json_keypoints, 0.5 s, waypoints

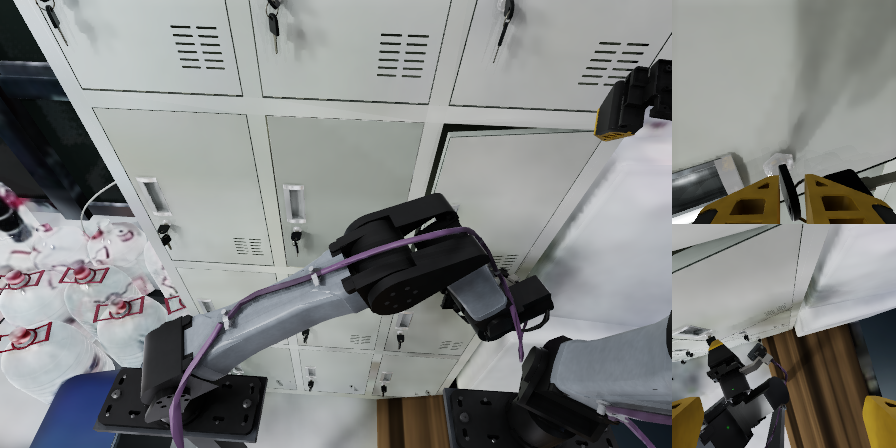R 240 -330 291, 48 -13 -87, -27 -96 -1, 79. L 319 -184 -66, 93 22 -28, -30 8 -95, 8. Camera -143 25 525, 68 3 -73, 6 -100 2
{"right": {"points": [182.8, -314.5, 395.2, 253.1, -282.0, 291.1, 226.6, -377.3, 290.4]}, "left": {"points": [206.9, -209.9, -32.1, 314.8, -183.0, -79.2, 323.3, -185.2, -52.7]}}

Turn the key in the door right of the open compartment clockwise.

{"right": {"points": [182.6, -314.4, 395.1, 253.1, -281.4, 291.0, 226.2, -377.7, 290.3]}, "left": {"points": [241.6, -197.1, -32.6, 349.3, -167.5, -78.6, 357.4, -169.9, -53.3]}}
